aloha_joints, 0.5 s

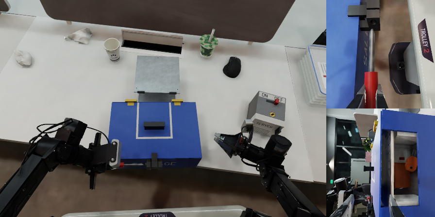R joints -19 73 20 24 -76 59, 278 -222 147, 52 85 -12, 0 -13 -99, 40. L joints -18 71 57 -61 37 68, 197 128 146, -1 -65 -76, -100 1 1, 15. Camera 4 8 850, 49 -5 -87, -4 -100 4
[-0.307, 1.241, 0.997, -1.068, 0.651, 1.180, 0.18, -0.332, 1.273, 0.356, 0.419, -1.331, 1.021, 0.46]

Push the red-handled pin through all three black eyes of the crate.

[-0.317, 1.247, 0.969, -1.022, 0.686, 1.172, 0.00, -0.332, 1.273, 0.356, 0.419, -1.331, 1.021, 0.45]
